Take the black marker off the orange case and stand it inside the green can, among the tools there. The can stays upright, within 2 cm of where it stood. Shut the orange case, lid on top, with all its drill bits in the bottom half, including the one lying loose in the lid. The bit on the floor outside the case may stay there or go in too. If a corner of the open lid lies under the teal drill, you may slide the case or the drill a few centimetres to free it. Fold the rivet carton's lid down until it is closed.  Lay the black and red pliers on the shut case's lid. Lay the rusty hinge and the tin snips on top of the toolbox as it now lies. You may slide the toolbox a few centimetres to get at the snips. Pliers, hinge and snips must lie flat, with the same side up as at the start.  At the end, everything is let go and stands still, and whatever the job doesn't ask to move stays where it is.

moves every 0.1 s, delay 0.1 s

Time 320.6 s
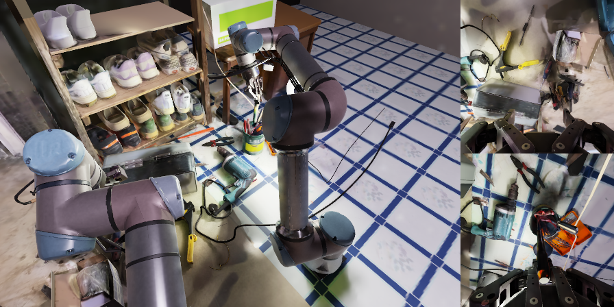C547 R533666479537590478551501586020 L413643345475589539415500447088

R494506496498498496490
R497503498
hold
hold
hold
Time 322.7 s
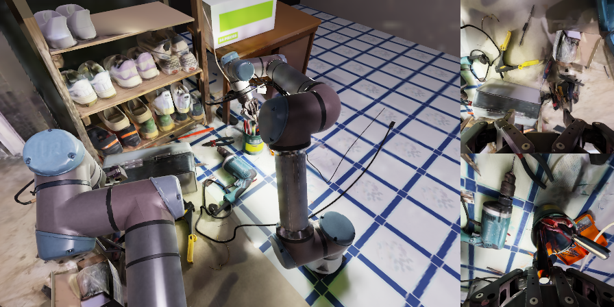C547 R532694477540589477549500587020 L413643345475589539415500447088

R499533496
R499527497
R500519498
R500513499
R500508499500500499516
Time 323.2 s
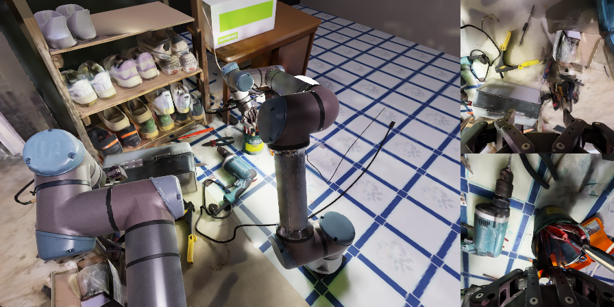C547 R532702476540589477549500587020 L413643345475589539415500447088

R500504499500500499516
R500503499500500499516
R500502499500500500516
R500501499500500500509
hold
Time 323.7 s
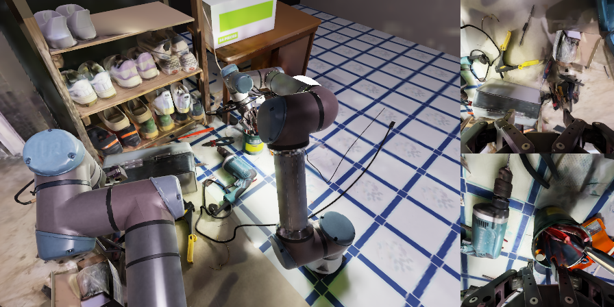C547 R532703476541588477549500587036 L413643345475589539415500447088

hold
hold
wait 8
R496489503
R492478505
R489463508500500500490
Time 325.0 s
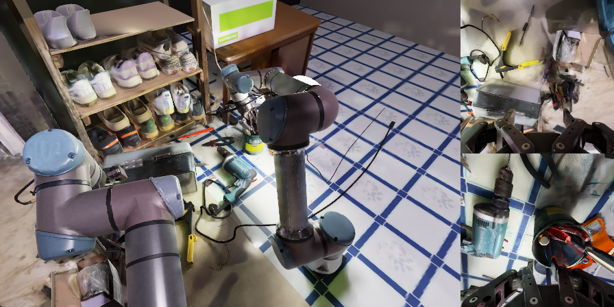C547 R532702476541588477549500587036 L413643345475589539415500447088

R486453510500500501490
R494443515501498505490
R503436520503497510490
R522433530506493519500
R539431539509491527500
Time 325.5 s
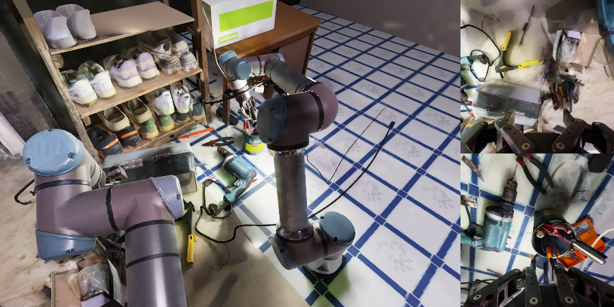C547 R530686480536591479547501588026 L413643345475589539415500447088

R549444543509489533500
R555457544508488537500
R556482542504487539500
R557504538500487540500
R562529538498486537500
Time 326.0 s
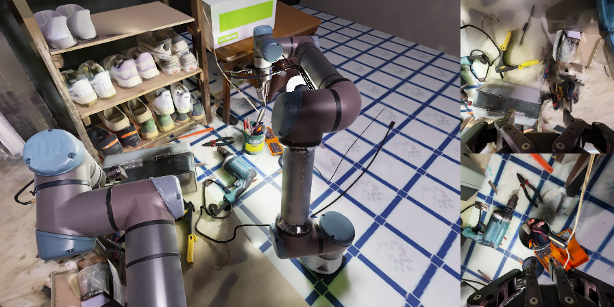C547 R545673493503599487535511593026 L413643345475589539415500447088

R567548539498486534500
R571564540499486528500
R574573540500486523500
R573581538503484519500
R571586536507482516500
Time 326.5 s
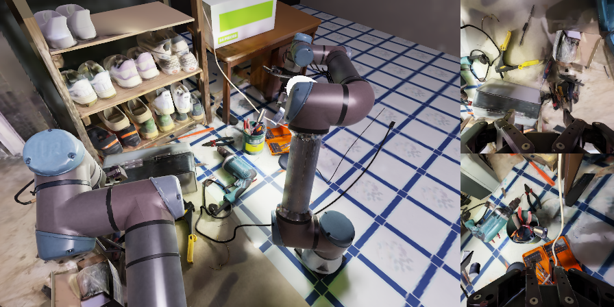C547 R565689505475595484515521597026 L413643345475589539415500447088

R564593530513477515500
R557597524519473514500
R541594517520475512500
R527590511519477510500
R513574505514484507500
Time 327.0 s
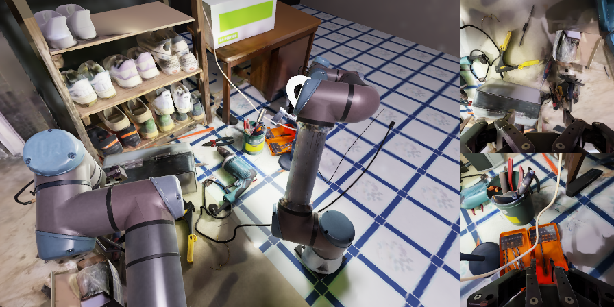C547 R582716513464593491489505599026 L413643345475589539415500447088

R503561502509489504500
R499541500505494502500
R498526499503497501500
R499515499
R499509499
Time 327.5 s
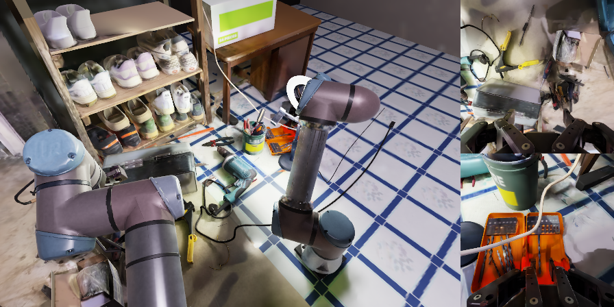C547 R583730514462592495480497598026 L413643345475589539415500447088

R500506499
R500504499
R500503499
R500502500
hold
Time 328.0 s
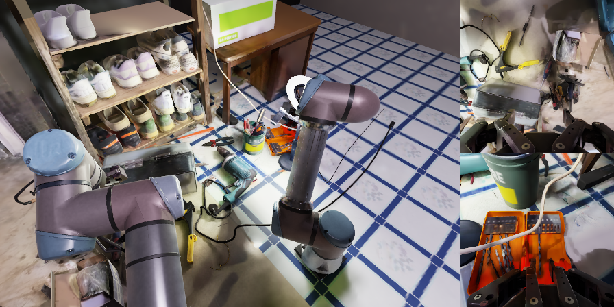C547 R583731513461592496480496598026 L413643345475589539415500447088

hold
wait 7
R496510498
R493521496499499500500
R490527496
R488531495
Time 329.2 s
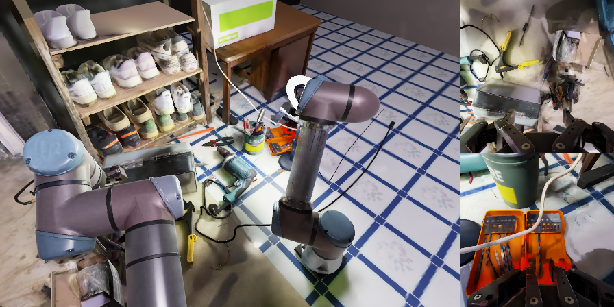C547 R582733513461592495479496598026 L413643345475589539415500447088

R490527496
R491523497
R494516498
R496511498
R497507499
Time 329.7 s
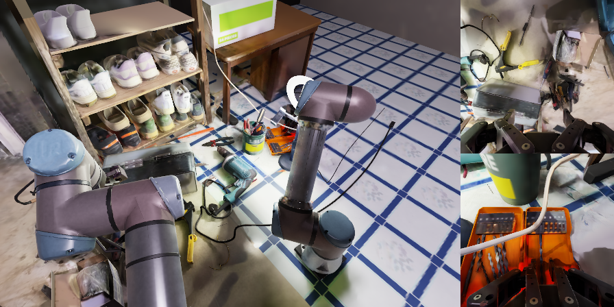C547 R580740513461592495479497598026 L413643345475589539415500447088

R498504499
R498503499500500500474
R499502499500500500474
R499502499500500500474
hold
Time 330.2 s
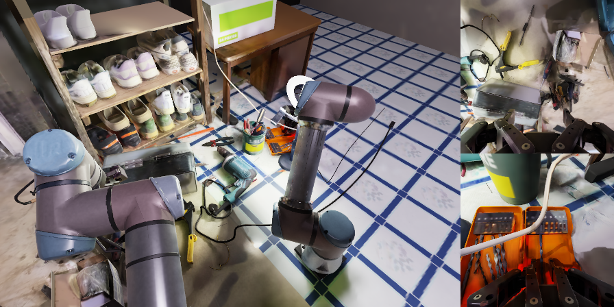C547 R579741512461592495479497598011 L413643345475589539415500447088

R500500499500500500489
R500500500500500500495
R500500500500500500495
R500500500500500500495
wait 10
R507499501
R515498503
R520498504
R526498505
R521496504500494500495
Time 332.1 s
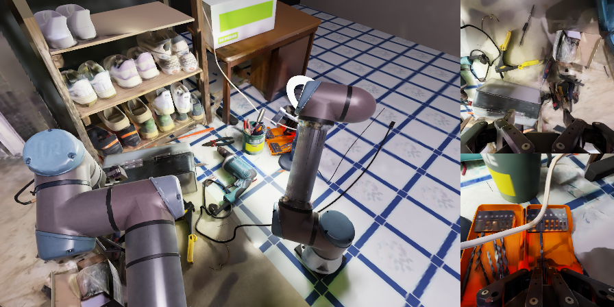C547 R582741513461592495479497598005 L413643345475589539415500447088

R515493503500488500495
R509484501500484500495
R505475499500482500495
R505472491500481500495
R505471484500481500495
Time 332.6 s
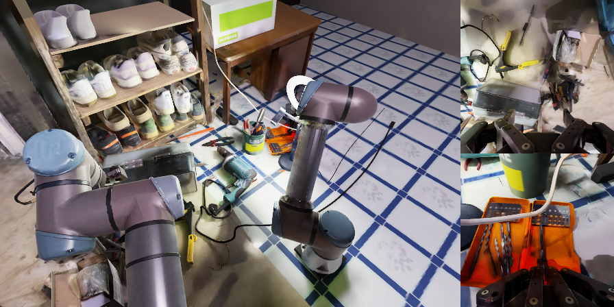C547 R585738513462592489466497594005 L413643345475589539415500447088

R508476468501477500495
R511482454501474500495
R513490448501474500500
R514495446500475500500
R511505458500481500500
